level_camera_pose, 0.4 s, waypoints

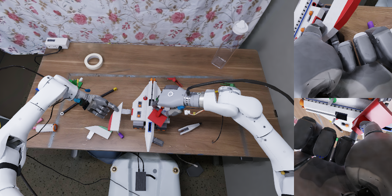R 66 707 275, -17 99 0, 77 14 -63, 8, tips -33 -158 228, -32 -174 230, -13 -144 135, 8 -147 132, 28 -154 129. L -132 794 309, 82 2 -57, 0 100 3, 11, tips -55 155 222, -56 175 223, -25 147 126, -5 154 128, 13 161 121. Camera 947, 1 90 43, 100 -1 0
R517677319483599500577514437008t500500500i500500500m500500500r500500500l500500500 L467699327582502443500600503011t500500500i500500500m500500500r500500500l500500500

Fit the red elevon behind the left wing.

R492677307492599513596512475000 L467698327582502443500600502000
